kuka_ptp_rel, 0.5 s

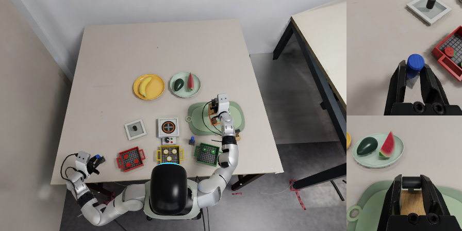R joints -55 -43 25 43 50 24 13, 492 -226 155, 93 18 -33, 19 -98 1, 24. L joints 29 54 44 13 -31 14 -69, 201 366 84, 79 -36 -50, -41 -91 1, 18. Camera -99 -18 1095, 47 1 -88, 1 -100 -1

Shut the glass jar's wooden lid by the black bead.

R: PTP_REL {A1 15.91, A2 -10.35, A3 -7.48, A4 -25.24, A5 9.76, A6 8.04, A7 -8.69}
R: GRIP(12.8)
L: GRIP(0.0)
